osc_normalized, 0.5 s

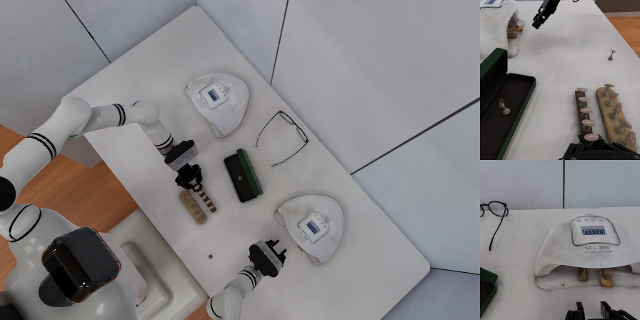R 396 -245 55, 64 -2 -77, -3 -100 0, 28. L 322 74 21, -4 -65 -76, -100 6 -1, 17. Camera 316 -148 1335, 13 15 -98, 76 -64 0

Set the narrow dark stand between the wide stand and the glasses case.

[0.000, 0.000, 0.000, 0.000, 0.000, 0.000, 0.10, 0.006, -0.001, -0.028, 0.006, 0.001, 0.009, 0.05]
